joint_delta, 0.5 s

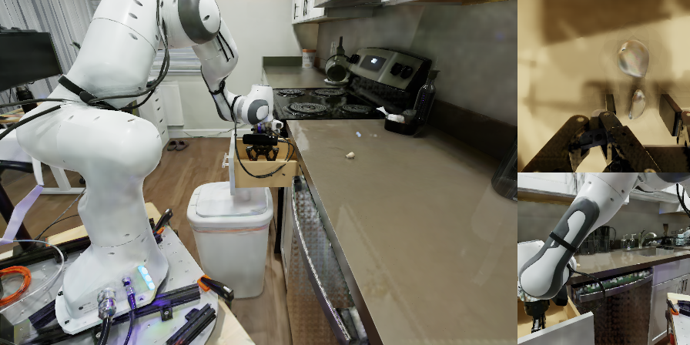R joints 33 41 -10 -105 10 145 -24, 592 249 -163, 1 -2 -100, -66 75 -2, 47. Camera -27 -492 350, 55 68 -49, 78 -63 0

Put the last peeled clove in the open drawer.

R514371479488469383537501
